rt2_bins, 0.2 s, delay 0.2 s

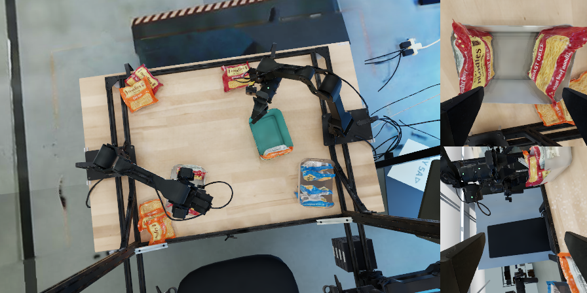R 63 -99 189, -82 57 -6, -2 -13 -99, 80. L -173 203 169, 1 3 -100, -96 29 0, 80. Camera -209 74 1448, 15 -2 -99, -15 -99 0

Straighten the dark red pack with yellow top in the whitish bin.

0 128 128 128 128 128 128 0 136 125 123 128 127 129 0
